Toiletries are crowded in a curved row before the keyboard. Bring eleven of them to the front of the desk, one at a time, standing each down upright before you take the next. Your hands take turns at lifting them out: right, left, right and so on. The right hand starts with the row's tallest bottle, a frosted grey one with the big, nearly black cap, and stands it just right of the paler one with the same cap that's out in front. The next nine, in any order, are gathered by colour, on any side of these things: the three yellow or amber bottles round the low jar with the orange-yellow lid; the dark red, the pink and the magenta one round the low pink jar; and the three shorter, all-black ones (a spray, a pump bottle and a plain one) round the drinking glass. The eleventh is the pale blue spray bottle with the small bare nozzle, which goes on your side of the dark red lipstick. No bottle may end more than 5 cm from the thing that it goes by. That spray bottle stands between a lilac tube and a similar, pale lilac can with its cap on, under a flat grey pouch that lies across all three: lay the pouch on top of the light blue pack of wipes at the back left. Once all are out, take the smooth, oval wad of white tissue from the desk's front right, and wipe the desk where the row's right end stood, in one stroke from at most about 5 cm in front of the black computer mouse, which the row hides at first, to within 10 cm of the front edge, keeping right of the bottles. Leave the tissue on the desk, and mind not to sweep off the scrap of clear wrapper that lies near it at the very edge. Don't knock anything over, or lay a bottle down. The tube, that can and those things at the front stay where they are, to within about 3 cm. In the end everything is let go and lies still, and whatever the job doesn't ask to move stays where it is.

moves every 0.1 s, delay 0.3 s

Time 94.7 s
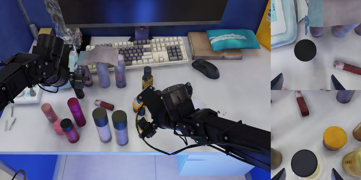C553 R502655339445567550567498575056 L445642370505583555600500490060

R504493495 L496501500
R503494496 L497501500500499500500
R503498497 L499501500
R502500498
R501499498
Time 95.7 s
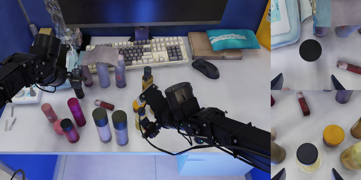C553 R504651338445568550566499575056 L443643370505583555600500491060

hold
R509498498 L501508507
R519496497 L501517513
R528493496 L501526518
R532492495 L501527520
R533492493500499500494 L500524519
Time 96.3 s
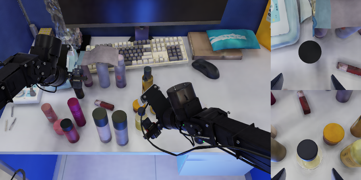C553 R509650337445567550566499575056 L444647373505584555600500491060

R534492493500499500494 L500521518
R534492493500499500493 L500514515
R533492493 L500510512
R533493493 L499504507501501500460
R533493492 L499500504501501500460
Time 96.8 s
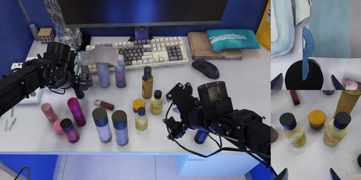C553 R524645334445567551567498574049 L445658379504584554600500492060

R533493492 L500497503501501500460
R532493492 L500497503501501500465
R529494492 L500492502501501500465
R524493493 L501488501501501500465
R513495496 L500490500
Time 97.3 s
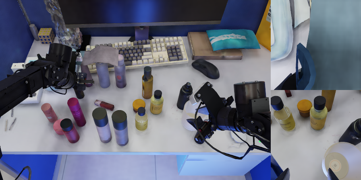C553 R541641331446567551567499574048 L444660380504584554600500492036

R511495497 L502490498
R512495497 L503488498
R511496497 L504487498
R508497497 L502490499
R507497498 L500493500
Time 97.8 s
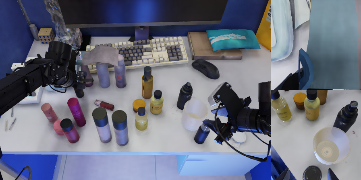C553 R550639329445567550567499574048 L445657380505584554600500491036

R507497498 L499494500
R505497498 L499494500
R504497498 L499495500
R505497499 L499495500
R506497499 L500496500
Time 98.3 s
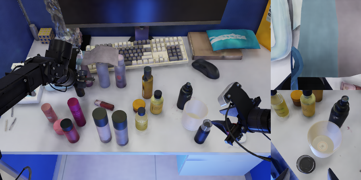C553 R554638328445567550567499574048 L446656380505584554600500490036

R503498499 L500497500
hold
hold
hold
hold
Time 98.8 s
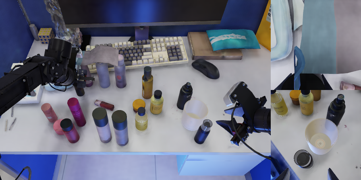C553 R556637328445567550567498575048 L446655380505584555600500490036

hold
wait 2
L507495495500502500490
L514490490500504500490
L523486484500506500490
L527488481499507500490
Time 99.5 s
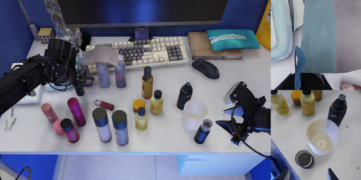C553 R556636328444567550566499575048 L447653379506583555599500489036

L529489481499507500490
L530489482499508500490
L530488484499508501490
L530487485499509501490
L530485487499509501490
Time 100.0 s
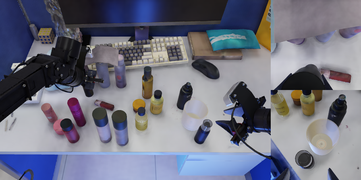C553 R556636328444567550566499575048 L461646371513583555597499477036

L530484489499509501490
L530484489499510501490
L531487489499511501490
L531490490498511501490
L532491490498512501490
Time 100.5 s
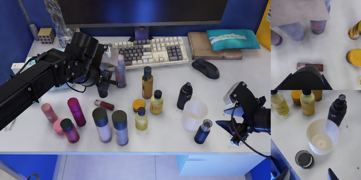C553 R556636328444567550566499575048 L475637366520582553594500465036

L533491490498512501490
L534491490498512501490
L534493490498512501490
L535494489498513501490
L535496490499512501490
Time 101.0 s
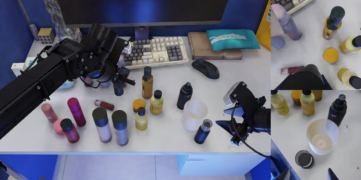C553 R556636328444567550566499575048 L490629361529582549586500450036

L536498489499512501490
L536502489498512501490
L536505489498512502490
L536511488498512502490
L535516488498512501490
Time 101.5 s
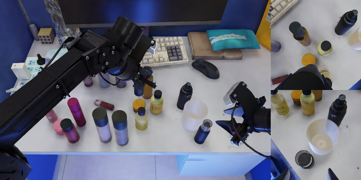C553 R556636328444567550566499575048 L508624356537582543576500435036

L533523489499511501490
L530527490499511501490
L528530492500510500490
L526534493500510500490
L523535495500510500490
